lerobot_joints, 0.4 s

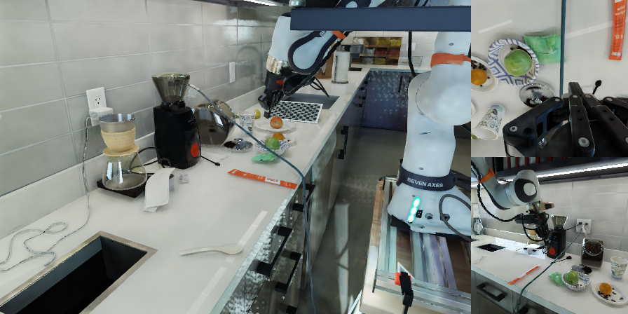R joints 13 -10 -30 -145 -23 153 18, 502 -153 208, 27 -18 -95, 30 95 -10, 0. Camera 113 935 491, 40 -84 -36, -90 -43 0
{"j1.pos": 13.0, "j2.pos": -9.7, "j3.pos": -29.7, "j4.pos": -144.6, "j5.pos": -22.6, "j6.pos": 153.1, "j7.pos": 17.6, "grip.pos": 0}

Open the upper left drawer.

{"j1.pos": 14.6, "j2.pos": -29.0, "j3.pos": -14.2, "j4.pos": -157.9, "j5.pos": -27.5, "j6.pos": 141.8, "j7.pos": 34.0, "grip.pos": 0}
